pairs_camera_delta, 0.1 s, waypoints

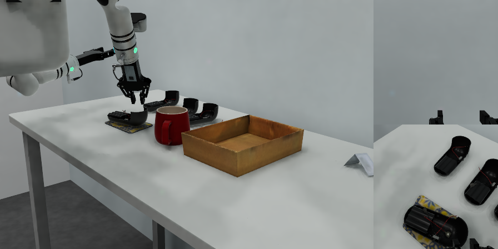R -135 -70 1165, 9 71 70, 99 4 -17, 19. L -270 -248 1421, 62 -38 69, 78 15 -61, 62. Camera 362, 0 -96 -29

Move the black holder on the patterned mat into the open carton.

R: position x=+10 y=+1 z=-7 rotation rx=-1.8 ry=+4.4 rz=+2.4
